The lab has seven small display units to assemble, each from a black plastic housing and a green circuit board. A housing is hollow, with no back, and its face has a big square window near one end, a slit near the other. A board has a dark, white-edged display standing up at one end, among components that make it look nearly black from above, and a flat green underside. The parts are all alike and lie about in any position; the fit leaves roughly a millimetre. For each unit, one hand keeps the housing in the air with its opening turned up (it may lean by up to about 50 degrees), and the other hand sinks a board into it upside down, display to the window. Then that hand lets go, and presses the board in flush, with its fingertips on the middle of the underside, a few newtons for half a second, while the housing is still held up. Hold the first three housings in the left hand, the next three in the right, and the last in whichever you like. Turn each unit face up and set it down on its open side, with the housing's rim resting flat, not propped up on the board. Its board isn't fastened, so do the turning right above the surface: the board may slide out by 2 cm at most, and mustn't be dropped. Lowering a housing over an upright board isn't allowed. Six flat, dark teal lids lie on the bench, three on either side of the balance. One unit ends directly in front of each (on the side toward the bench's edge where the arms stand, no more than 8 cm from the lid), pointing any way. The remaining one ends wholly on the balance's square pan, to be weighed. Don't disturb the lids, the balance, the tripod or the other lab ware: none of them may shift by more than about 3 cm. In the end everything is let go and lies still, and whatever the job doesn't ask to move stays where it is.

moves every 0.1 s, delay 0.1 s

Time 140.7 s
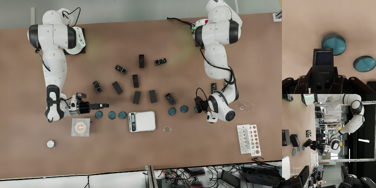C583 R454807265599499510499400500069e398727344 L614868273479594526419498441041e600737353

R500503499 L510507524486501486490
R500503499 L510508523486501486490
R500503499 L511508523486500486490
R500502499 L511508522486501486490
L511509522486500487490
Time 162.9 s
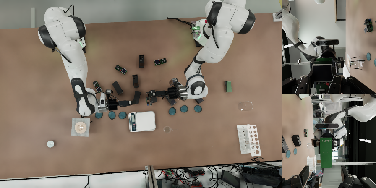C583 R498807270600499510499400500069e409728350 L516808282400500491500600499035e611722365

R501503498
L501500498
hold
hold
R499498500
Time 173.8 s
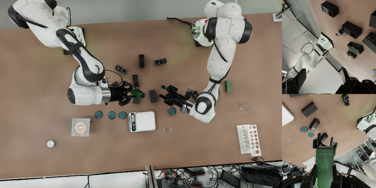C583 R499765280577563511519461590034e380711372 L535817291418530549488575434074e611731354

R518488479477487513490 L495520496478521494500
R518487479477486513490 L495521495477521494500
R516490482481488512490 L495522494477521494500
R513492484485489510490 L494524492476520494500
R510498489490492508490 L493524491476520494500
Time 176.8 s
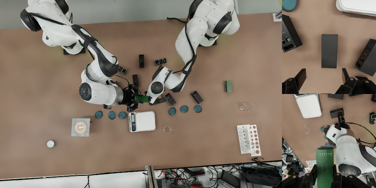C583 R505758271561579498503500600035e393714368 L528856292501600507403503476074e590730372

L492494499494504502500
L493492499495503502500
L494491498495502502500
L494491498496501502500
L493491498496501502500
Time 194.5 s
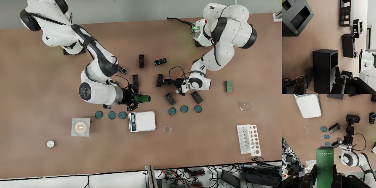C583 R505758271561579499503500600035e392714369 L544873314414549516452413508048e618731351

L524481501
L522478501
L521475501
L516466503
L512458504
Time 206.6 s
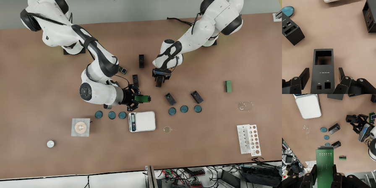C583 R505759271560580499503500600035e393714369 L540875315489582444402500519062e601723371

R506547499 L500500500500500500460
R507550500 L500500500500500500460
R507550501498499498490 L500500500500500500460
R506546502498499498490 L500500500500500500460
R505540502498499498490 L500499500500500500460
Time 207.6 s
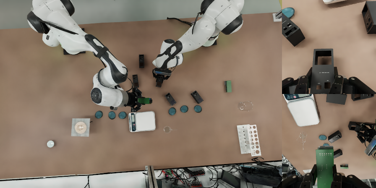C583 R508787270559580499503498600035e399716367 L540873315489582443402500519041e602722372

R500500502498499498490 L502452500501496500490
R500500502498499498490 L502448500503492502490
R499501503 L503449499505486504490
R498501503 L503452497506482505490
R498499503 L503457495508479507490
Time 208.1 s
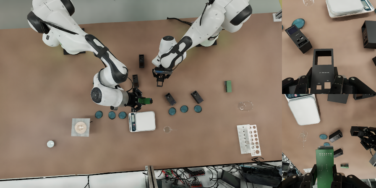C583 R509787270560580498503500600035e399716367 L540857313494582444400498508041e610716381

R498497503 L503461494510478507490
R498497502 L502465494512478508490
R498498501 L500467494513479508490
L498469493514480509490
L494471492515481510490
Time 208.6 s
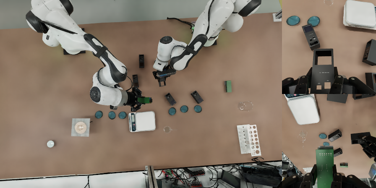C583 R508786271561579499502500600035e398716368 L541844311501589455403489477041e617712389

L490473491516483511490
L487475490517484512490
L485478489517485513490
L484480489518486514490
L483483489518488515490
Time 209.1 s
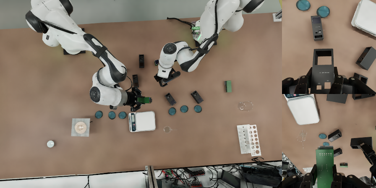C583 R508786271561579499502500600035e398716368 L540835310496597474414484452041e621710392

L482484488518489516490
L482486487518490517490
L481487486518490518490
L480489484518491519490
L479491483517492520490
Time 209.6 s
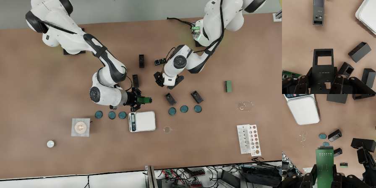C583 R508786271561579499502500600035e398716368 L537829310478597496427480435041e622710391

L478494481517493521490
L477496479517494521490
L476497477517495522490
L475498475516495522490
L475498474515495523490
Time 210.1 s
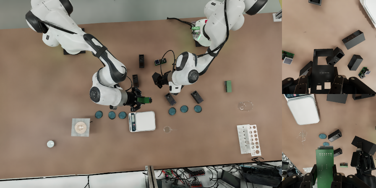C583 R508787271561579499502500600035e398716368 L532826309454588513439479424041e622711387

L476499473514495524490
L476499471514496524490
L477499470513496525490
L477499467513496525490
L477500466512496525490
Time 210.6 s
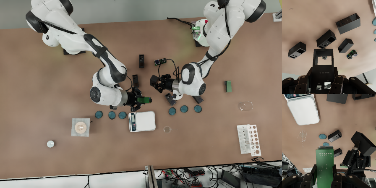C583 R508787271561579499502500600035e398716368 L525824305430567525450479416041e620714378

L478500464512496525490
L479500463511495526490
L479500461511495526490
L480500460511494526490
L480500458511494525490
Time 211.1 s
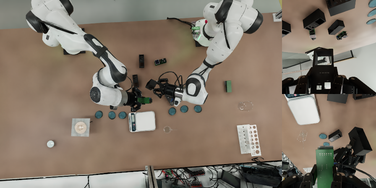C583 R508787271561579498502500600035e398716368 L519820299412537530461481410041e619720365

L480500457511493525490
L479499455511492525490
L480498454511491525490
L481497453512490524490
L483498453511489523490
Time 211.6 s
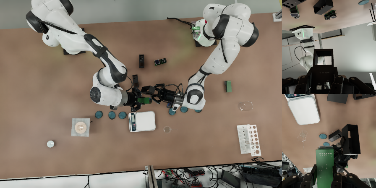C583 R508787271561579498502500600035e398716368 L514816289403504526474486404041e619730352

L487501461508491517490
L489503464506491514490
L490503467505492512490
L491502469505491511490
L493503471504492509490
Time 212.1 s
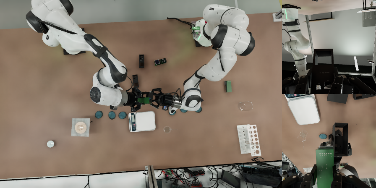C583 R508787271561579498502500600035e398716368 L509812280403483516485494401041e620738343

L495506475503493507490
L496507477503494506490
L496507477503493506490
L496507477503493506490
L496508478503493506490
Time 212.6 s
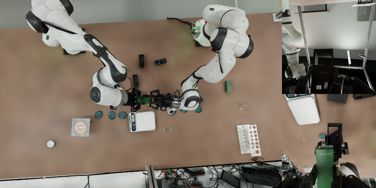C583 R508787271561579498502500600035e398716368 L508810276404475509492498400041e620741341

L497509480501494504490
L498510482500495503490
L499511484500496502490
L499511485500497502490
L500512486499497502490
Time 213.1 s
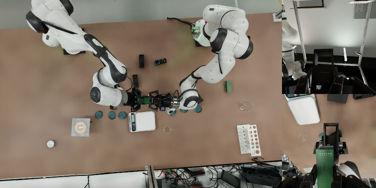C583 R508787271561579498502500600035e398716368 L507809274404471505495501400041e620742340

L499512486499497501490
L499511488
L499509491
L499505495
L499501498
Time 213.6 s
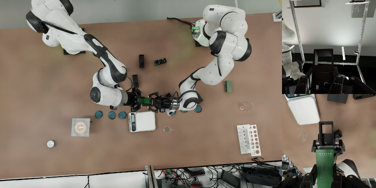C583 R508787271561579498502500600035e398716368 L507812271405470503497500400041e620745338

hold
L500498502
L500498503
L500499503
L500499503
L500499503
L500499503
L500499503
L500499503
L501499503
L501500502
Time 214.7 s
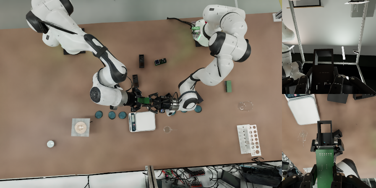C583 R508787271561579498502500600035e398716368 L506812270405470503497499400041e619745338

L502501502
L502501501
L501502501
L501502500
L501501499
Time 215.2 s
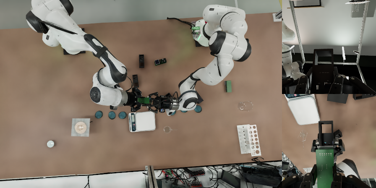C583 R508787271561579498502500600035e398716368 L506812271405470503497499400041e619745338

L501501498
hold
hold
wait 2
R498502501501499500490
R495505501502499499490
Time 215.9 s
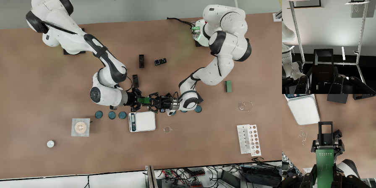C583 R508787271561579499502500600035e398716368 L507812271404470503497499400041e619745338

R489511500504497499490
R483517499505495498490
R480521498506493497490
R481522497506493497490
R485520498505494497490
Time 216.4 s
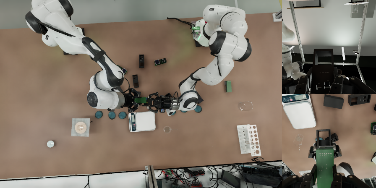C583 R503791271560579506498494600035e398716366 L507812271404471503497499400041e619745338

R490518499504495497490
R495515499503495496490
R497513500502496496490
R500511499501497497490
R503509498501498497490
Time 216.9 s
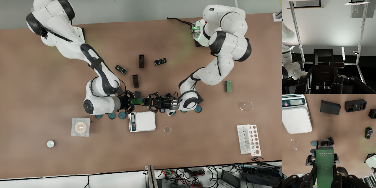C583 R498796271561578513493488599035e399717364 L507812271404471503497499400041e619745338

R505508499500498497490
R506508498500499497490
R506508497499499497490
R507507497
R507506497
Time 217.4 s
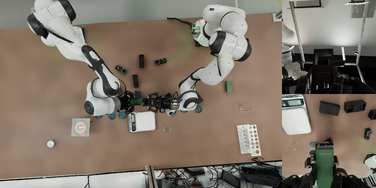C583 R498798271561578515493487599035e400718363 L507812271404471503497500400041e619745338

R507505496
R506504496
R506503496
R506502496
R506502496
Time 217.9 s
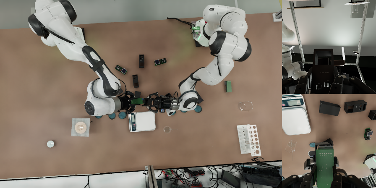C583 R499799271561578515492487599035e401718363 L507812271404471503497500400041e619745338

R506502496
R505502496
R503502496
R502501496
R501500498
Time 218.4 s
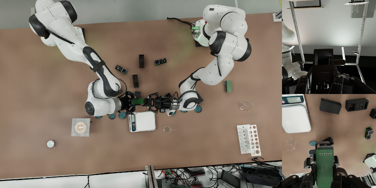C583 R500800271562577515491488599035e401719363 L507812271404471503497500400041e619745338

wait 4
R500501500
hold
R501502500
R502503500
R502504500
R502505499
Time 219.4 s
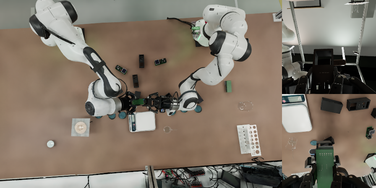C583 R501800270563577514491488599035e402719362 L507812271404471503497500400041e619745338

R502505499
R501504499
R501503498
R500502498
R500502497
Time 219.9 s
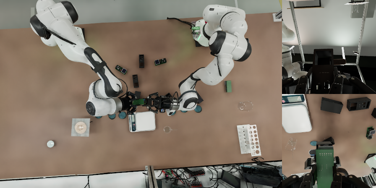C583 R501801270563577514492488599035e402719362 L507812271404471503497500400041e619745338

R500502497
R500502497
R500502498
hold
hold
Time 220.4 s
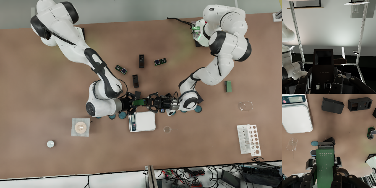C583 R501802269563577514492489599035e403719362 L507812271404471503497500400041e619745338

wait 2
R500501500500501500490
R501501501499501500490
R501502501498502500490
R501502501497502500490
R500502502497503500490
R500502503497502500490
R499501503498502499490 L499499503
R498500504 L499498503
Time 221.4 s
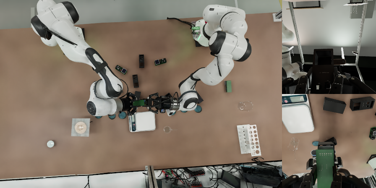C583 R502803269563577512493490599035e403720362 L507813270404471502498500400041e619745338

R498499504 L499498503
R498499504 L499497503
R498499503 L499497503
R498499503 L499497503
R498499503 L499498503
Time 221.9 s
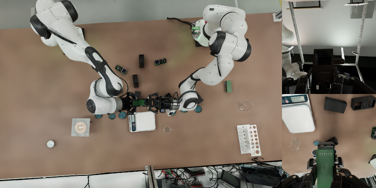C583 R501803269564577510495492600035e402719363 L507813270404471502498500400041e619745338

R499499502 L500498502
hold
hold
hold
hold
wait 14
